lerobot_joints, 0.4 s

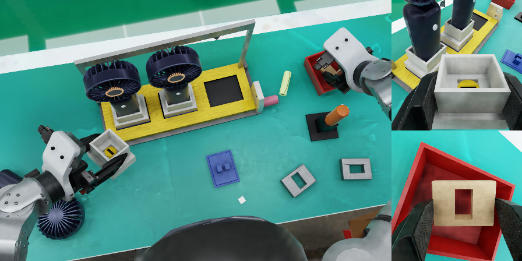R joints -65 -66 93 39 71 10 17, 360 -319 34, 57 3 -82, 47 -83 30, 55. L joints 4 56 8 -27 -45 35 -42, 248 132 123, 49 -74 -46, -77 -61 16, 49. Camera 98 16 731, 24 -4 -97, -17 -99 0
{"right_j1.pos": -65.3, "right_j2.pos": -66.4, "right_j3.pos": 93.3, "right_j4.pos": 39.1, "right_j5.pos": 71.2, "right_j6.pos": 10.1, "right_j7.pos": 17.4, "right_grip.pos": 67, "left_j1.pos": 3.6, "left_j2.pos": 56.5, "left_j3.pos": 8.4, "left_j4.pos": -26.5, "left_j5.pos": -44.7, "left_j6.pos": 35.2, "left_j7.pos": -41.8, "left_grip.pos": 60}

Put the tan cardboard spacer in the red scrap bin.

{"right_j1.pos": -65.3, "right_j2.pos": -66.7, "right_j3.pos": 93.4, "right_j4.pos": 39.2, "right_j5.pos": 71.2, "right_j6.pos": 10.0, "right_j7.pos": 17.4, "right_grip.pos": 24, "left_j1.pos": 3.6, "left_j2.pos": 56.5, "left_j3.pos": 8.4, "left_j4.pos": -26.5, "left_j5.pos": -44.7, "left_j6.pos": 35.2, "left_j7.pos": -41.8, "left_grip.pos": 10}
